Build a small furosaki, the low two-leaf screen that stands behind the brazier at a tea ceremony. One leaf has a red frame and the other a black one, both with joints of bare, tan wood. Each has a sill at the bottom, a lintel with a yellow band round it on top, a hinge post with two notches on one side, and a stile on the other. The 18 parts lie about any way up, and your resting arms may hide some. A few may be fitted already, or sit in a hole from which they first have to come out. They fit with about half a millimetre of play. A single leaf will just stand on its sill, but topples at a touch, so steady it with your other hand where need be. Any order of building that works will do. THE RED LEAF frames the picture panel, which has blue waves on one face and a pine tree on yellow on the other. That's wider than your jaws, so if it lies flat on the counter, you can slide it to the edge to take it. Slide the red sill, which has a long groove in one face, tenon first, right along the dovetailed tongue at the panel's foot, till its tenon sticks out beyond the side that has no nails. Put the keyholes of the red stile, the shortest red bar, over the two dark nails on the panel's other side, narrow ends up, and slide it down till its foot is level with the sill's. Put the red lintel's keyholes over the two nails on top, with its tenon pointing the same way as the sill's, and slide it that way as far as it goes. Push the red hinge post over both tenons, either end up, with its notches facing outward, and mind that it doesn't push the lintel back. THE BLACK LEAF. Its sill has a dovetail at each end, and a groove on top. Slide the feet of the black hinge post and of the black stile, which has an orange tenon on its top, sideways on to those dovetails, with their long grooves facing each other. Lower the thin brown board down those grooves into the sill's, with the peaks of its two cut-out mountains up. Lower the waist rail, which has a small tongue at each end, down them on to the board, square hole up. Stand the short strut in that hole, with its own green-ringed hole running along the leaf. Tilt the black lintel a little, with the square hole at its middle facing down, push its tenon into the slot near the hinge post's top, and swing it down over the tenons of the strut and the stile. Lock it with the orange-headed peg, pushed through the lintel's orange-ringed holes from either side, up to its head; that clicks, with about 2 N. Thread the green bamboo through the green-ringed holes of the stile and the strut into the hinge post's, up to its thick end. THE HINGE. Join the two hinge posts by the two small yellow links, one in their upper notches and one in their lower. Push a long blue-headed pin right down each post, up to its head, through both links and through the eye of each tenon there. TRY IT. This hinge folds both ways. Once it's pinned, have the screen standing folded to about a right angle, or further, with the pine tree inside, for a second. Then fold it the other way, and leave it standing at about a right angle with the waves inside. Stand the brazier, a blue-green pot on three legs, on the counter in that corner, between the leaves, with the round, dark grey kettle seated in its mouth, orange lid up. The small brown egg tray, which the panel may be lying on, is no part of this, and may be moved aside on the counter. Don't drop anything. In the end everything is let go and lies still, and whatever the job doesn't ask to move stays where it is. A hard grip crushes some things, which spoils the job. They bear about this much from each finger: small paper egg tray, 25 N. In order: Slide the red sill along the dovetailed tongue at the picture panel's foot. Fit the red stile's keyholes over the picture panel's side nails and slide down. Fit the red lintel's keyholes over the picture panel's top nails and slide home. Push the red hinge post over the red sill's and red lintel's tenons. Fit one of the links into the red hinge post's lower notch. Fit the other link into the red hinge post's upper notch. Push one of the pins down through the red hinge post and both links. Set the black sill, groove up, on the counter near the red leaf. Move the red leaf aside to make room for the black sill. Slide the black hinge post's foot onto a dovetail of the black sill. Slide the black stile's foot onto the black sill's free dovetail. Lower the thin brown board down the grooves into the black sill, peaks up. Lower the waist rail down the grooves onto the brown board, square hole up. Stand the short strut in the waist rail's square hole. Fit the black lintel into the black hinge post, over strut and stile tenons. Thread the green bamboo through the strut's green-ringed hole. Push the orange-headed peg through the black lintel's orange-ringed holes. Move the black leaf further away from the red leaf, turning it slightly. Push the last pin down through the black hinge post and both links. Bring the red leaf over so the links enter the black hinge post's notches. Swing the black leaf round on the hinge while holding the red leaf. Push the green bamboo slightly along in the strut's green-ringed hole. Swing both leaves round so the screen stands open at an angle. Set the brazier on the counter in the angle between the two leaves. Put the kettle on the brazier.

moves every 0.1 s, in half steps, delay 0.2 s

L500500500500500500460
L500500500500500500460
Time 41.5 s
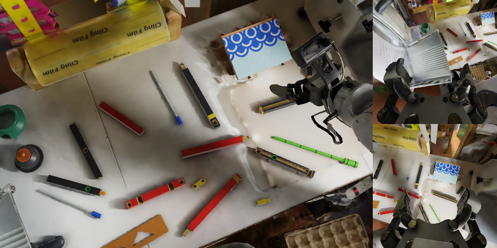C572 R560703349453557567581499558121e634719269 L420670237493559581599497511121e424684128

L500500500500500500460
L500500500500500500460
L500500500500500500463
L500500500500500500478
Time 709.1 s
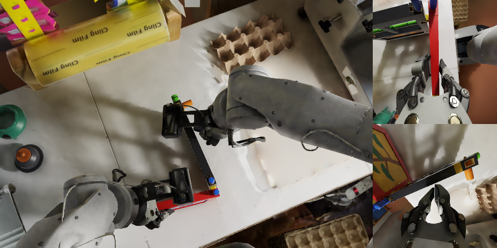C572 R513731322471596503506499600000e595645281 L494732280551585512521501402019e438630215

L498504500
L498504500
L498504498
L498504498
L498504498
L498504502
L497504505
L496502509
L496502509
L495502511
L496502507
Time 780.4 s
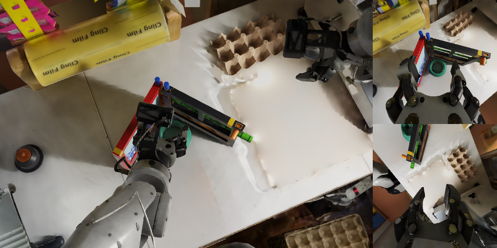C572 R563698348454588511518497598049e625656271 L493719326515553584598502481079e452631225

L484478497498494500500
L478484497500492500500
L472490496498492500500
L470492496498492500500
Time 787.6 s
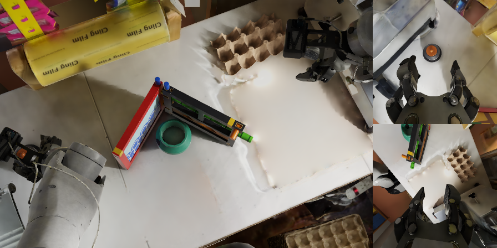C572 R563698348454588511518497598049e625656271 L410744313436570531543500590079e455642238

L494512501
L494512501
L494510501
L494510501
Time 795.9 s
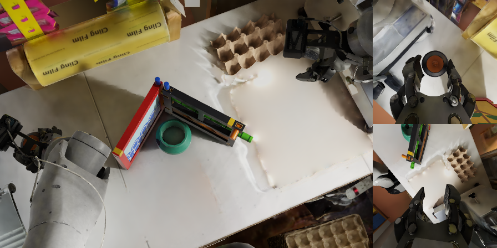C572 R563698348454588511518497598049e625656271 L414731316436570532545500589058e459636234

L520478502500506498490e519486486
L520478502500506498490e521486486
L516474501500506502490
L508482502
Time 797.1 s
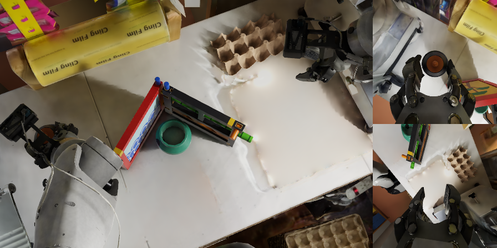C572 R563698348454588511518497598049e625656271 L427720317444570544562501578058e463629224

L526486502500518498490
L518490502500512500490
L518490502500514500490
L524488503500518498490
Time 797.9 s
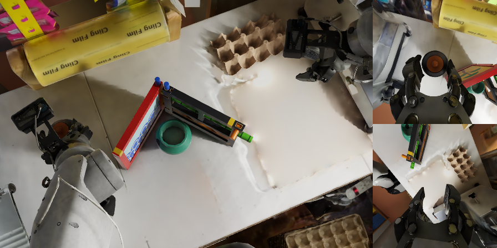C572 R563698348454588511518497598049e625656271 L436715318457570557580500560058e462625217

L524488501500518498490
L526486502500520500490
L526486502500518500490
L518490502500512500490
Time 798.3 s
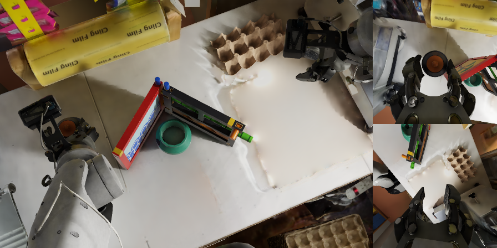C572 R563698348454588511518497598049e625656271 L441712319464570561586500551058e461623214

L518490502500512498490
L524490503500516498490
L526488504500516500490
L526488502500516500490
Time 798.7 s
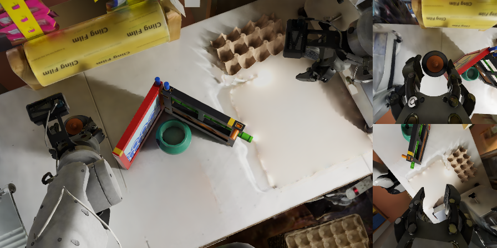C572 R563698348454588511518497598049e625656271 L445710320471570565591500541058e461622212

L522490501500514498490
L522494503500512498490
L526498504500512500490
L530498503500512500490
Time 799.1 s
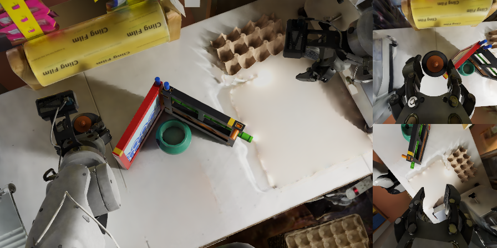C572 R563698348454588511518497598049e625656271 L450708320478570568595500531058e460622210

L530498503500512500490
L530498503500510500490
L528500502498510500490
L530500503498510500490
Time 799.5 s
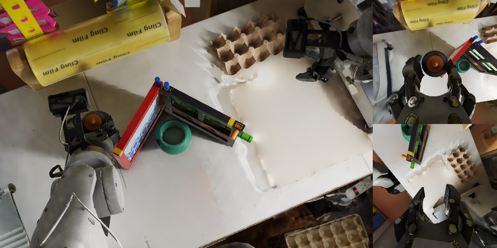C572 R563698348454588511518497598049e625656271 L456708321483570570597500523058e460622210

L530498504500508500490
L532500505500510500490
L529500506500510500490
L527500506500508500490
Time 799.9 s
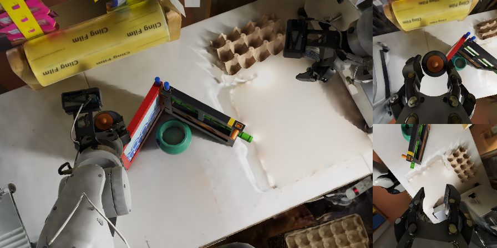C572 R563698348454588511518497598049e625656271 L462708321488570570599500517058e461622210

L530502504500508500490
L532504503500508500490
L532504505500510500490
L529502506500510498490
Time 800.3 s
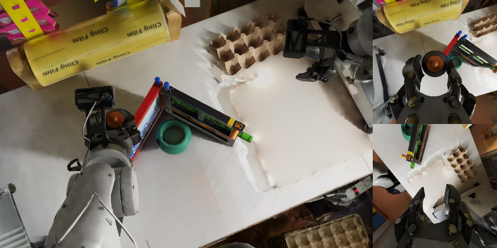C572 R563698348454588511518497598049e625656271 L467707322492570571599500511058e462622210

L527502506500508498490
L530502504500508500490
L532502505500510500490
L532502505500510500490
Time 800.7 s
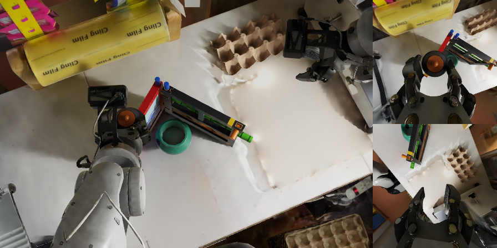C572 R563698348454588511518497598049e625656271 L473708323497570571600500505058e463622211

L528502504498508500490
L530502504498508500490
L530502504500508500490
L532504503500510500490
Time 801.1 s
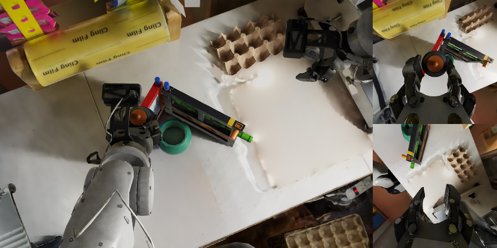C572 R563698348454588511518497598049e625656271 L479708324501570571600500499058e464622212

L532504505500510500490
L527502506500508498490
L528506504500508498490
L528508504500508500490
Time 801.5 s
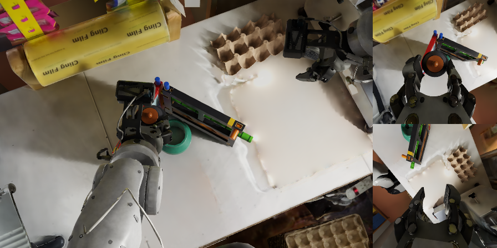C572 R563698348454588511518497598049e625656271 L485708324505570571600500492058e466623213

L530510504498508500490
L529510506500508500490
L527510506500508500490
L522518503500506500490
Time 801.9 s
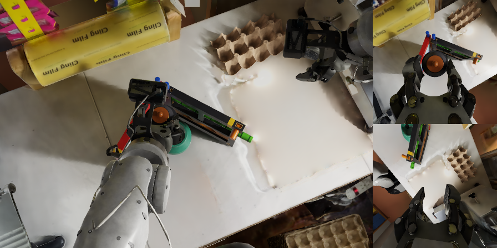C572 R563698348454588511518497598049e625656271 L491709325509570571599500487058e467624215

L514524503
L512530503498504500490
L510534502e489512524
L510528502498504500490e485512521
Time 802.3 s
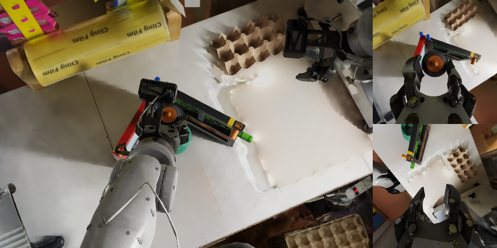C572 R563698348454588511518497598049e625656271 L495712326512570571599500483058e468625218

L508526502
L503528503
L502532502
L498534502
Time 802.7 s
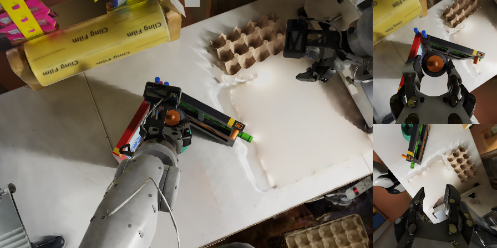C572 R563698348454588511518497598049e625656271 L496718326513570570598500481058e466627222

L496532501
L498532500e485514521
L498530500e481514520
L502528498
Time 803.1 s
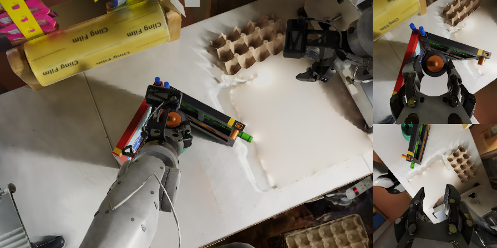C572 R563698348454588511518497598049e625656271 L496723327513570570598501481058e466629225

L500524500
L500522500
L498522500
L498520500
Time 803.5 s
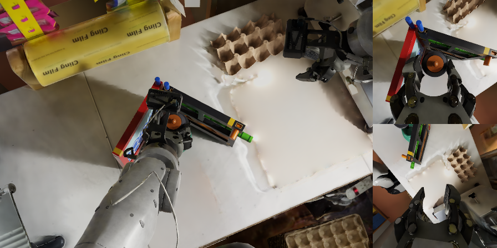C572 R563698348454588511518497598049e625656271 L496728327513570570598500481058e464631228

L498516500e483510513
L498514500e481510512
L502514500
L500512500
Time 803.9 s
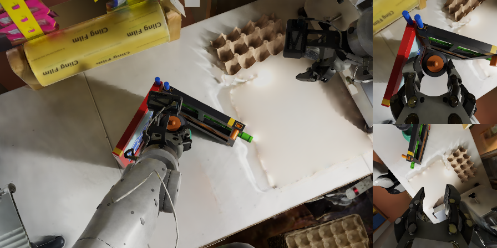C572 R563698348454588511518497598049e625656271 L496731327513570570598501481058e464633230

L498512500
L498512500
L498514500
L498514500
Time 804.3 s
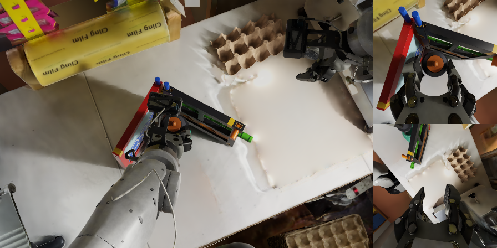C572 R563698348454588511518497598049e625656271 L496733327513570570598500481058e462634231

L498512500e486510509
L498512500e483510511
L502512498
L500512500
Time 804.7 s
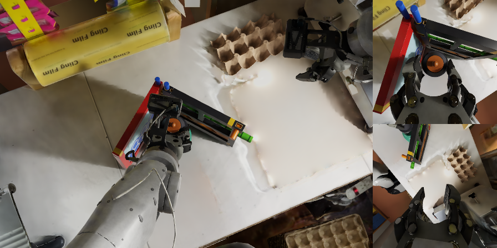C572 R563698348454588511518497598049e625656271 L496735327513570570598501481058e462635233

L500510500
L498508500
L498506500
L498504500
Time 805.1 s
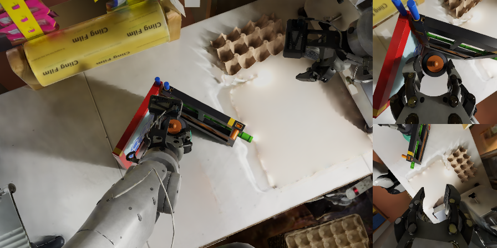C572 R563698348454588511518497598049e625656271 L496737327513570570598500481058e461636234

hold
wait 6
L498506502
L498510502
L498512500
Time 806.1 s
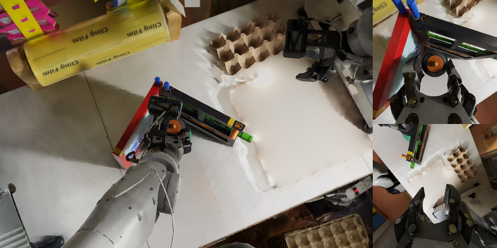C572 R563698348454588511518497598049e625656271 L496737327513570570598500481058e461636234

L498508502
L498508500
L500508500
L502508500e488508508
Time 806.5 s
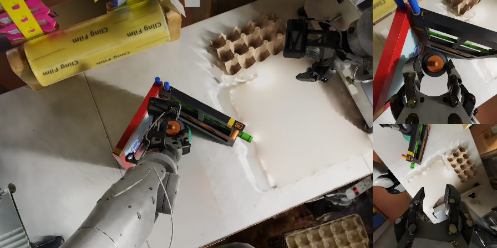C572 R563698348454588511518497598049e625656271 L495739327513570570598500481058e460637235

L502510500e486510507
L504506501
L502504500
L502504502
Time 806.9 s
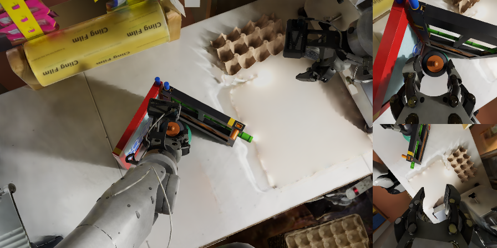C572 R563698348454588511518497598049e625656271 L495742327513571569598501481058e459639236

L502508502
L500510500
L500512498
L499510496
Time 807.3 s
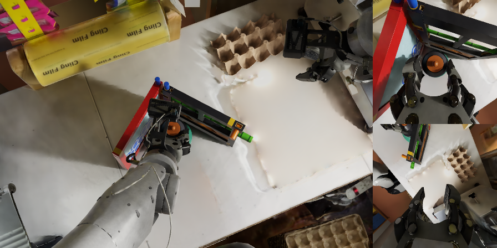C572 R563698348454588511518497598049e625656271 L496742328513570570598500481058e459640237

L499510494
L497510493
L497510493
L497510493
L497510493
L497510493
L497510493
L497510493
L497510493
L497510493
L497510493
L497510493
L498510491
L498512489
L499512487
L499512485
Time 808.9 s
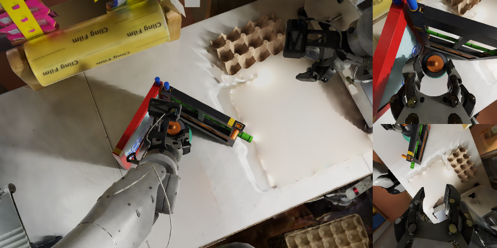C572 R564698348454588511518497598049e625656271 L496742328514569571598500481058e459640237

L499512487
L501512488
L501512488
L501512488
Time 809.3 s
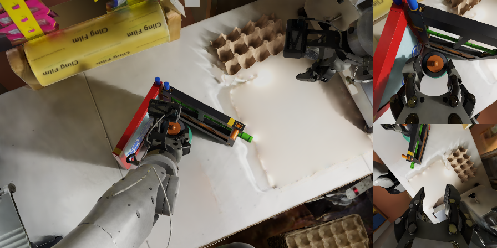C572 R564698348454588511518497598049e625656271 L496742328513569571598500481058e459640237

L500512490
L500512490
L500510490
L500510490
L500512490
L500512490
L500512490
L500510490
L500510490
L499506494498500500490
L500502500500500500490
L500502500500500500514
L500502498500500500512
L500502500500500500509
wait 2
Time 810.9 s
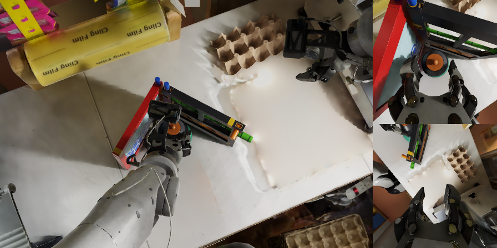C572 R564698348454588511518497598049e625656271 L496743327513569571598500481068e459640237

L499496504
L500496502
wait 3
L500486500
L500476500
L500468498
L503470497
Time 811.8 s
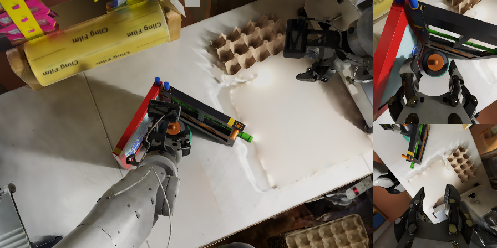C572 R564698348454588511518497598049e625656271 L495741328513569571598500481068e459639237

L502468498
L503470497
L501468496
L501478496
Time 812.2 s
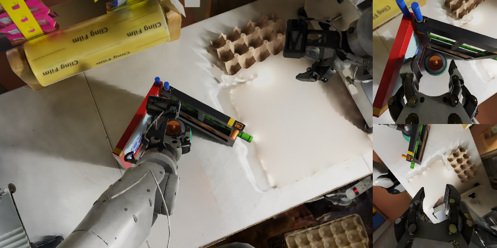C572 R564698348454588511518497598049e625656271 L495735327513569571598500481068e458636233

L502478498
L503476497
L500470498
L500468498
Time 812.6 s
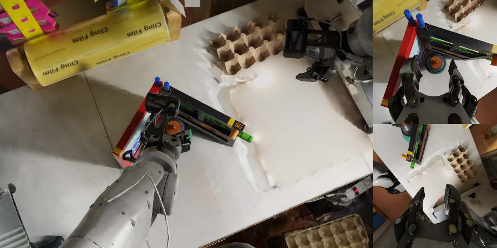C572 R564698348454588511518497598049e625656271 L495730327513569571598500481068e458634230

L501468496
L503468497
L500468498
L502478498
